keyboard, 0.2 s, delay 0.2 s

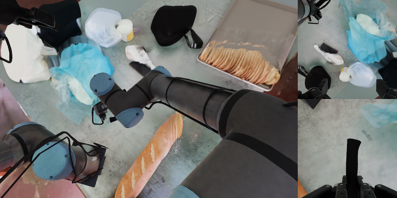R -202 762 246, 0 100 0, -43 0 90, 21. L -358 353 399, 9 89 44, -98 0 20, 88. Camera 892, -11 92 38, 99 11 0

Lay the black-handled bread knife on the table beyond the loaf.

R> d16 f24 w23 x21
